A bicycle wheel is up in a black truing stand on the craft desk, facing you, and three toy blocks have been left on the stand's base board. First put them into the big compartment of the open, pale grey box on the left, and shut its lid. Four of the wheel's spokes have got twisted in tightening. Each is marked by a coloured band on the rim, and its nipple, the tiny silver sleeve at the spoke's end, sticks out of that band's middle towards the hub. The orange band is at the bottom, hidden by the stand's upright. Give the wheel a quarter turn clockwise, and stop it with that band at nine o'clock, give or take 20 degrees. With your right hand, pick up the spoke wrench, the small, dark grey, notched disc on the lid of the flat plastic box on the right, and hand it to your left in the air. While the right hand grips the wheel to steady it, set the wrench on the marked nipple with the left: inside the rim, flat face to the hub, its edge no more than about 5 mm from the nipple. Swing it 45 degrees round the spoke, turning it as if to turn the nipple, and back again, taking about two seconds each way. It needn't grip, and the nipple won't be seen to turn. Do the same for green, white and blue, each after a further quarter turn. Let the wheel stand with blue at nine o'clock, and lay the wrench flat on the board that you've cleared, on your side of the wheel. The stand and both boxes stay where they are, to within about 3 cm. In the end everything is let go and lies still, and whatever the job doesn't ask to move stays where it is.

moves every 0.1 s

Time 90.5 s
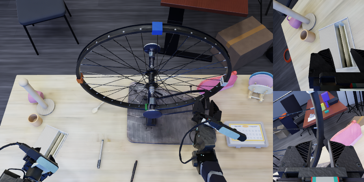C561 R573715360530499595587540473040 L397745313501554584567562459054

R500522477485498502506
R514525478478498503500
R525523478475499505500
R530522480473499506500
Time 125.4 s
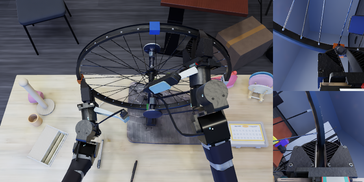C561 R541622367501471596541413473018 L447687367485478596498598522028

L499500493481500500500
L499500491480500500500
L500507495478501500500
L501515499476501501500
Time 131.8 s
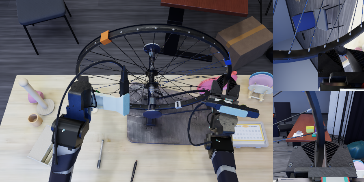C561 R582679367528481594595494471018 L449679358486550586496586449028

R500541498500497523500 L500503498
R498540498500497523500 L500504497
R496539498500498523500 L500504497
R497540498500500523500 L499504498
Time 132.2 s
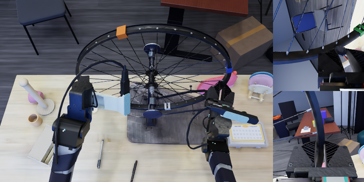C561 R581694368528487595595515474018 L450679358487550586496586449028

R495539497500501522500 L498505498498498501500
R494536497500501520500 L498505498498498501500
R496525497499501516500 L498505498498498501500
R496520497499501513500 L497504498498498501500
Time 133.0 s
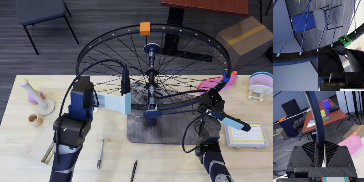C561 R578709368530493595590535474018 L450679359486550586497586449028

R497512497498501507500 L498504497497498501500
R497512497497501507500 L499504498
R497512497497501507500 L499503499
R496512497497501506500 L500503499
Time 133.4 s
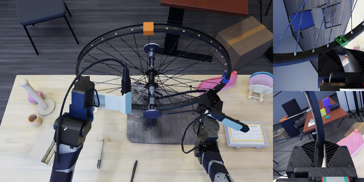C561 R577711368530494595589538474018 L450680358485552584497585447028

R496514497496500506500 L501502500
R496513497496500505500 L502501500
R497510497496500504500
R498509497496501504500
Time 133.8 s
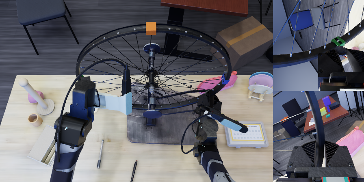C561 R576713368530495595588540474018 L450681358484552584497585447028

R498508497496501503500
R498508497496501503500
R498508497496501503500
R498507497496500503500
R499507497496500503500
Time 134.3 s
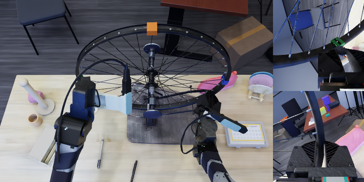C561 R576713368531496595587541474018 L450681358484552584497585447028

R500505497497500502500
R500503497
R501501497
R502500497
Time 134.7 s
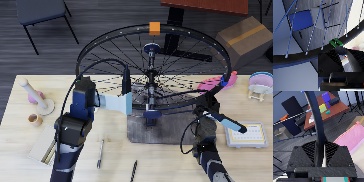C561 R575715368530498595586544474018 L450681358484552584497585447028

R502499497
R503499498
R503500499
R503499499
R503499498
R503499498
R503499499
R503499499
R503499498 L499492504505502500500
R503499498 L499484506510503500500
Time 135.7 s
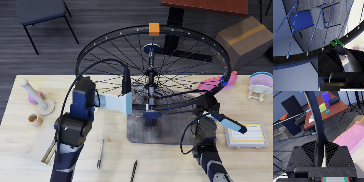C561 R575715368530499595586544474018 L450680358485551584497585448028

R503499499 L497485510512503500500
R503499499 L497488511512504500500
R503499499 L494488510512503500500
R503499499 L492488509511502500500
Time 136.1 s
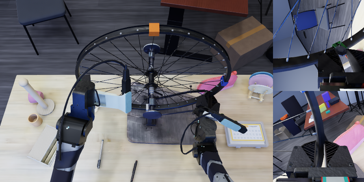C561 R575715368530499595586544474018 L450682362484547587497588452028

R503499498 L493488506510502500500
R503499499 L493489504509502500500
R503499499 L493491502508502500500
R503499499 L494492500507502501500
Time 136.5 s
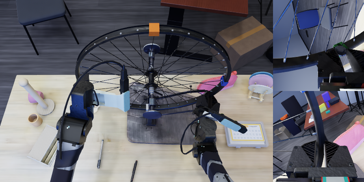C561 R575715368530499595586544474018 L448683364484544588498589455028

R503499498 L495491499506502501500
R503499498 L496490497505502501500
R503499499 L496487497507502501500
R503499499 L495485496508501502500
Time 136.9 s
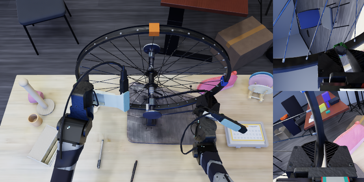C561 R575715368530499595586544474018 L448683365484543589497590456028

R503499499 L495483497511501502500
R503499498 L496479498515501502500
R503499499 L496477497519501501500
R503499499 L496474497523501501500
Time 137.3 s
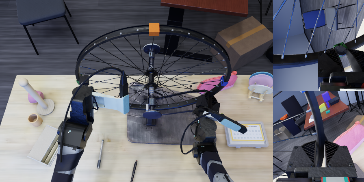C561 R575715368530499595586544474018 L448683365485535592497593464028

R503499499 L496471495527500501500
R503499499 L496467494531500501500
R503499498 L496467493532499501500
R503499499 L495467492533499500500
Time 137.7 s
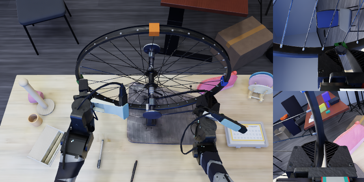C561 R575715368530499595586544474018 L447684364484520597498598480028

R503499499 L496467491532500500500
R503499499 L498468489532501501500
R503499498 L499474492530501501500
R503499499 L500481495528501502500
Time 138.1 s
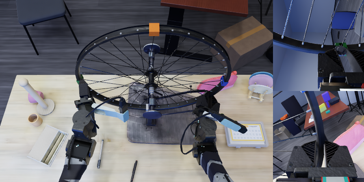C561 R575715368530499595586544474018 L446684365484499599499600500028

R503499499 L500481492528501502500
R503499499 L500479490528501502500
R503499499 L500481489527501502500
R503499499 L500483489526501502500
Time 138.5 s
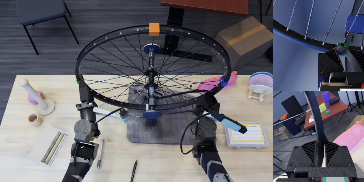C561 R575715368530499595586544474018 L446684365484477596500597523028

R503499498 L500487489523501503500
R503499499 L500490490520500503500
R503499499 L500493490516500503500
R503499499 L501496491513501503500
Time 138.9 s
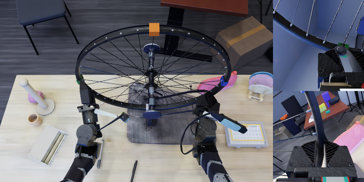C561 R575715368530499595586544474018 L446684365483465592500594535028

R503499499 L500496492509501502500
R503499498 L500497494506501502500
R503499499 L500495493503500502500
R503499499 L500494493
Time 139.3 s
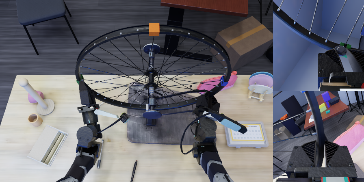C561 R575715368530499595586544474018 L446683364483460590501591540028

R503499499 L501495494500500502500
R503499499 L500494494499500501500
R503499499 L500497496495500501500
R503499498 L499499496492500501500
